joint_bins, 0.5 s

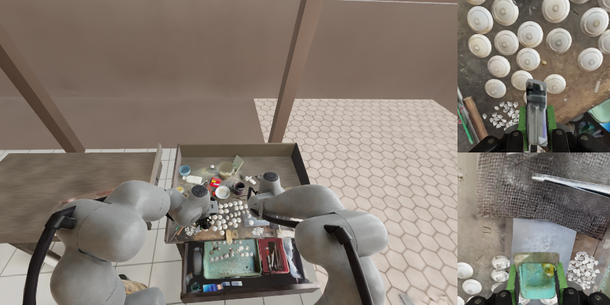R joints 8 19 7 -129 -5 147 91, 519 -172 51, -1 -3 -100, -95 -32 2, 39. L joints 23 13 -40 -145 26 152 -9, 426 163 47, 1 7 -100, -50 -86 -6, 21. Camera -46 10 1099, 70 2 -71, 7 -100 3

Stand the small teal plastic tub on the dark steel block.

132 137 124 127 127 137 138 1 117 115 106 111 104 138 162 0
